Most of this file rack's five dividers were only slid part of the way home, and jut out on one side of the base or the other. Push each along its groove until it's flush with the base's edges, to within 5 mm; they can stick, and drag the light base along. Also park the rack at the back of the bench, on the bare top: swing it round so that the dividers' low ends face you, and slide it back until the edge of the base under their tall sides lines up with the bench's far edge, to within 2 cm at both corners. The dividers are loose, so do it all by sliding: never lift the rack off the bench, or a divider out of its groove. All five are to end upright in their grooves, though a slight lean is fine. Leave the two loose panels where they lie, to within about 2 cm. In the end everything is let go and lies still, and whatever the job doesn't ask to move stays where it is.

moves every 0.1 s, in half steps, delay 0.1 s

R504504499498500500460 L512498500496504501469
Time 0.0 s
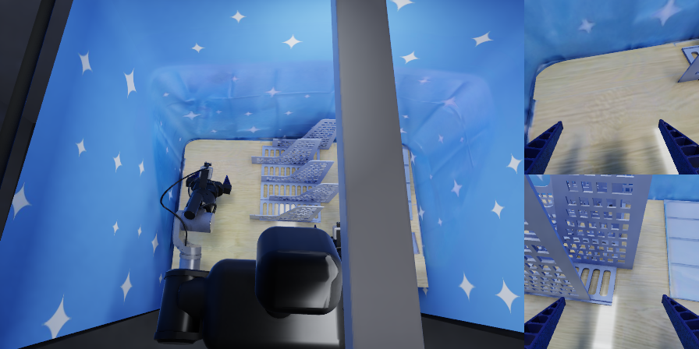C572 R565802298491555583599500511104e577741178 L455807349512559580598504482103e442770230

R506508497496500501460 L522496501490508499469
R513514494494500499460 L545488502482516501480e453492553
R519520491492500497460 L561484501476520501500e444488577
R521524493490502497471 L569480504474526502500
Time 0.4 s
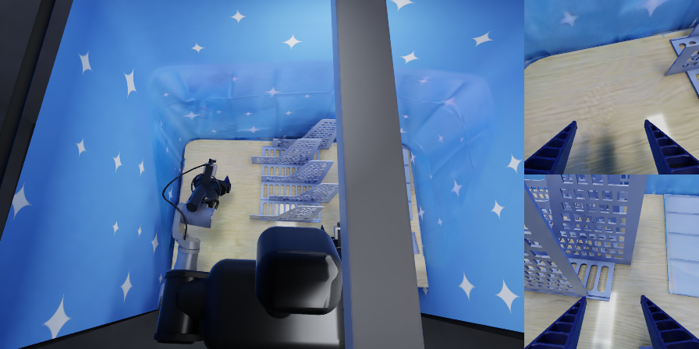C572 R566804297491558581599500511052e579741178 L461807349518567572597502475073e438769237

R521524493490502499486 L571480504474526500500
R521522493490500499500e526502510 L567482505474524502500
R521522491490500497500 L569484504472524502500
R521522493492500497500 L567486505472524502500e506466600
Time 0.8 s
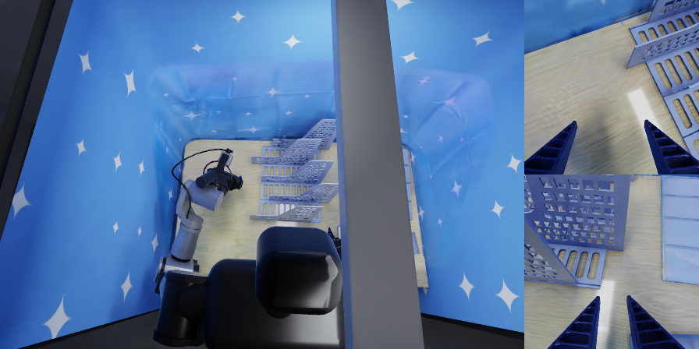C572 R570808295492564576599500510030e582742180 L476804349529580552591495458073e435766256

R521522493490500499500 L567488503474524502500e508460596
R523524491490502497500 L565496501472522502500
R521522493492502497500 L566500499472522502500
R512514496 L564504499474522502500
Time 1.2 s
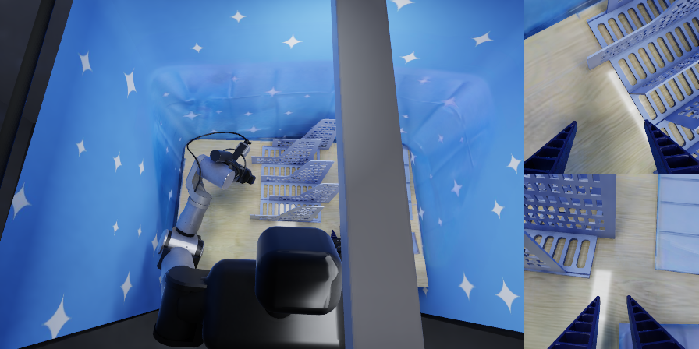C572 R574813293493569572600500510030e585743182 L489802348535589530583486445073e439758275

R506504499 L556506498478518501500e525452565
L544508498482514501500e516456552
L516506502490508501500
L516504500492506501500
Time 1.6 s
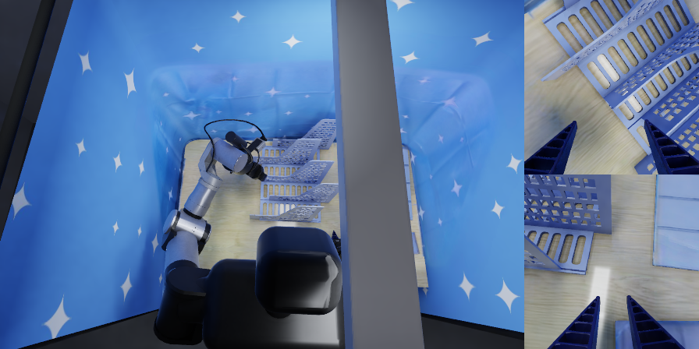C572 R575814293493570571600500510030e586743182 L500803348537592512576477439073e445750286

L522504497490508501500
L526504496490508501500
L518504497492506501500e505474521
L516504498494506499500e499476518
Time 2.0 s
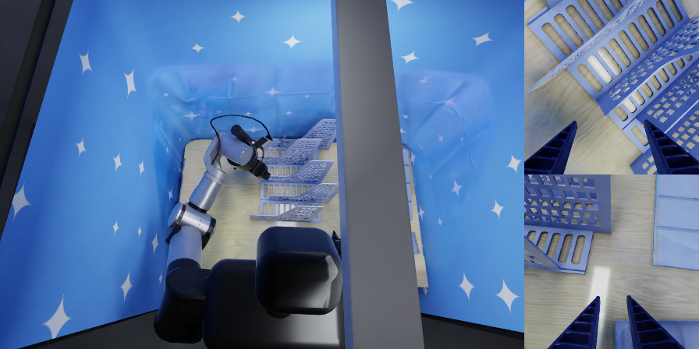C572 R576814293494570571600500510030e586743182 L504804347538593505573474437073e449746290

L507504503
L510504499496504501500
L514502498494504501500
L514502498494504501500
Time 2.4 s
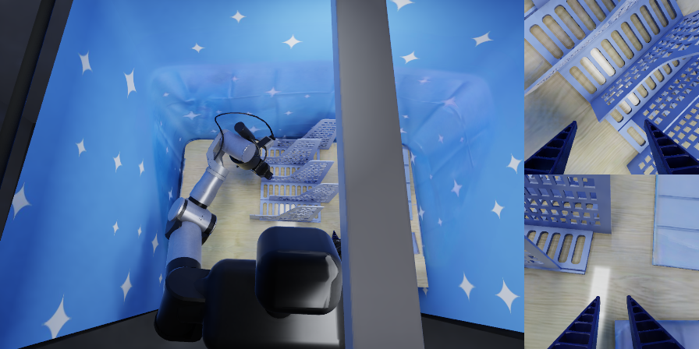C572 R576814293494570571600500510030e586743182 L506805348537593501571472435073e449743293

L508502499
L504502497e493490507
Le489492506
L496500503
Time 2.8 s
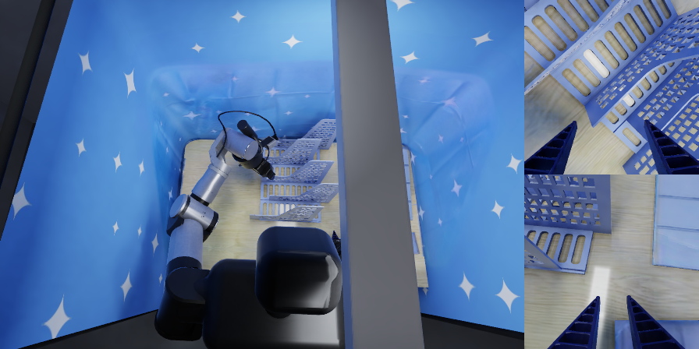C572 R576814293494570571600500510030e586743182 L507805347538593498570470435073e451741295

hold
hold
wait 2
L506508499500498500500
L512518498498496500500
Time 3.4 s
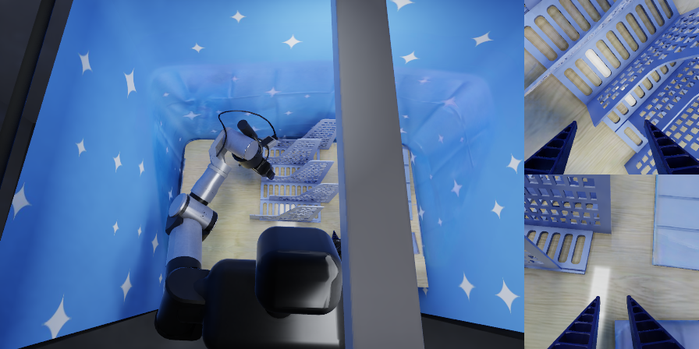C572 R576814293494570571600500510030e586743182 L507805347537593498570471435073e451741295

L521536495496494501500
L528546496496490501500
L532550495492480501500
L530550498488474502500
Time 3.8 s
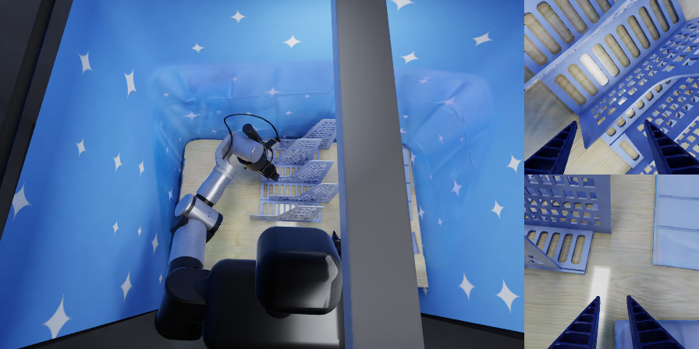C572 R576814293494570571600500510030e586743182 L512812347537593498574469441073e455741295

L526546498486470500500
L524542499486466500500
L512524498492470501500
L504506499498478500500e479510497
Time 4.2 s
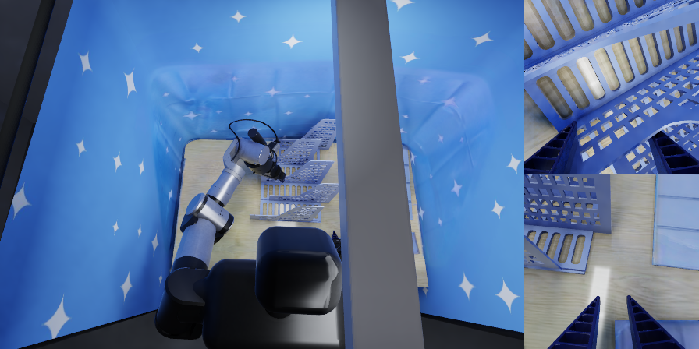C572 R576814293494570571600500509030e586743182 L518821347537593499585465461073e462741294

L494500485500474500500e447530481
L486502470500466502500
L488504457500464500500
L488504457500464500500
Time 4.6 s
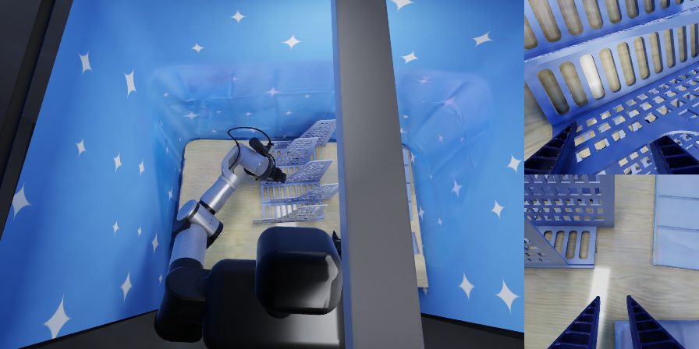C572 R576814293494570571600500509030e586743182 L517821343537593507592465483073e454748289

L488504457498464500500
L488504459498464498500
L487502464498464498500e466526462
L485502468498462500500e471520466
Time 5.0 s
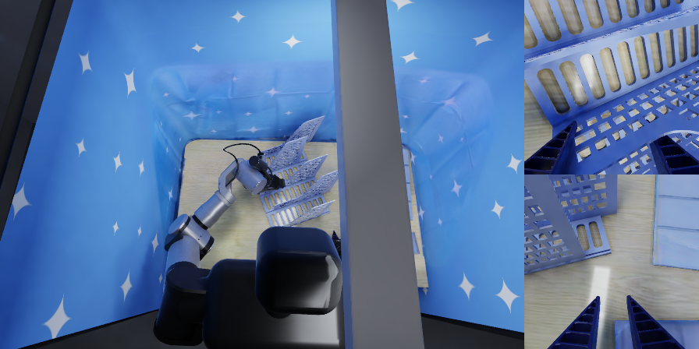C572 R576814293494570571600500509030e586743182 L515821336534593516593464509073e446756280

L486504474500462502500
L488504473500464500500
L489502477498464498500
L490502483498462498500
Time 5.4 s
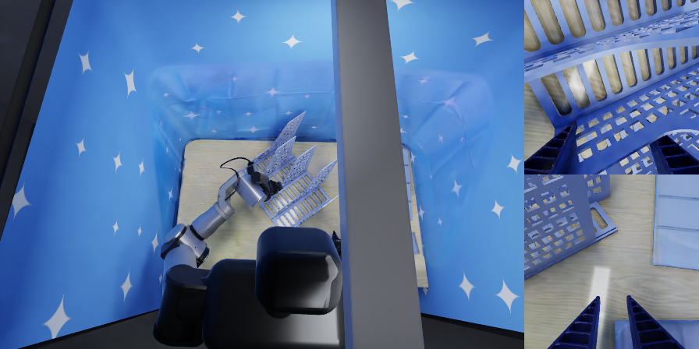C572 R576814293494570571600500509030e586743182 L512821332528593525587464535073e443760273

L491502491498460500500
L489502493498462500500
L488502500500462498500e501504492
L486502504500462498500e500502498
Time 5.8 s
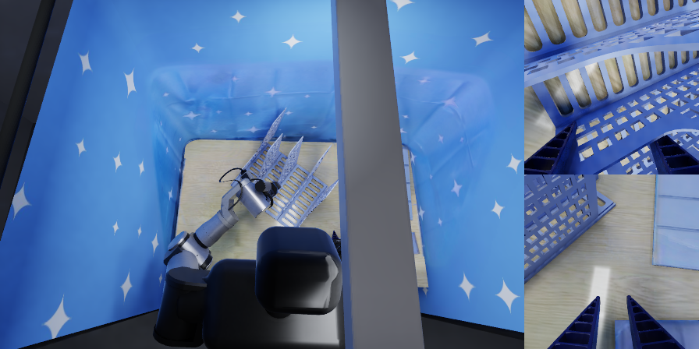C572 R576814293494570571600500509030e586743182 L510821330521593531573464558073e445763268

L485502510500462502500
L490502512498462500500
L490504516498462498500
L485504520498460500500e512494514
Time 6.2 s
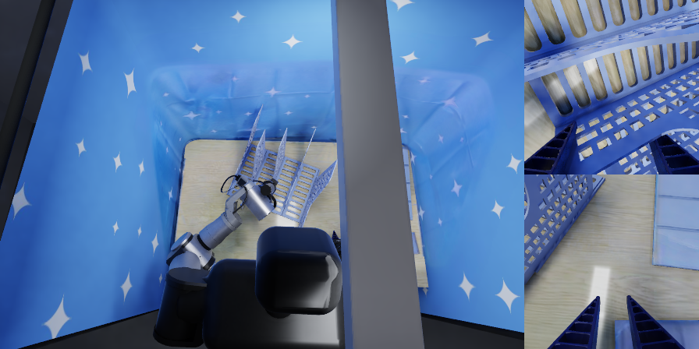C572 R576814293494570571600500509030e586743182 L508821333513592536554463576073e448764268

L485504520498460500500e509490523
L485504522500462502500
L488504516500472502500
L493504509498484500500
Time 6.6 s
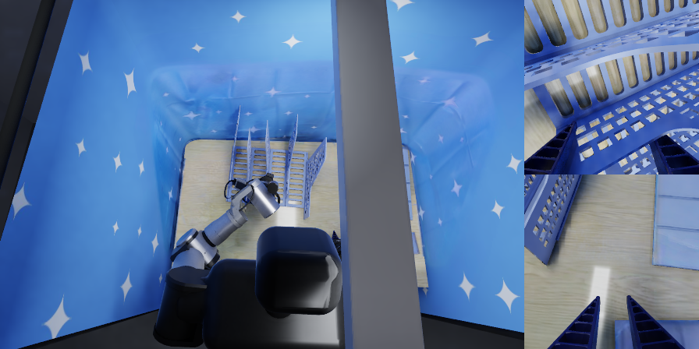C572 R576814293494570571600500509030e586743182 L506821337503592538531463588073e451763271

R489504506496502501500 L492500503498496500500e481486523
R479506509494504501500 L493496497500506500500e467482527
R454508521494506501500 L495488493502522502500
R439516525490510499500 L500480488500530500500
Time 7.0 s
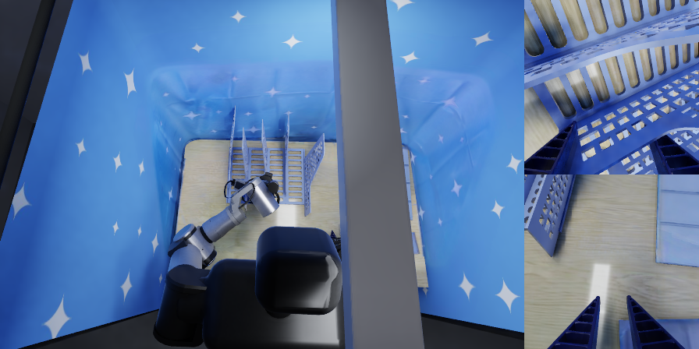C572 R573816294496573568600499507030e582747185 L505820337503593537531464588073e448761274

R427516529488510502500 L501464480500532500500
R427516529488510504500e459550554 L500450474502532500500
R435516525492508503500e485538551 L500444474502530500500
R443512522 L499450476500524500500e468480517
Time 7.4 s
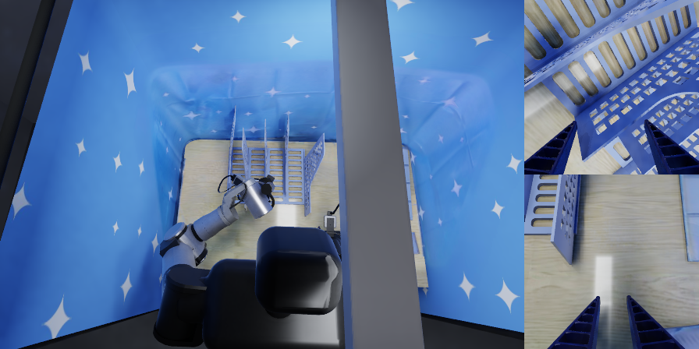C572 R561820298501579562600500499030e570757193 L506813332511593535551464578073e441759275

R452510517496502501500 L501458482502520500500e472480518
R471506510e512514527 L501476490502512500500
R475502510e532512524 L501482490500510500500
R479504509 L499482490500510500500
